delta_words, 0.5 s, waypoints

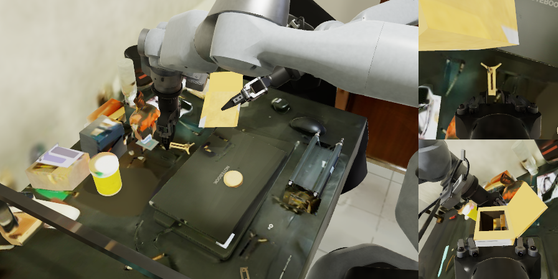R 44 640 766, -84 47 -27, 14 66 74, 64. L -103 757 764, -5 100 1, -26 -1 -97, 30. Camera 771, 0 70 72, 100 0 0

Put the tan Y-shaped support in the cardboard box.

R right 0 close 41 L right 2 away 3 tipaway 0 close 1
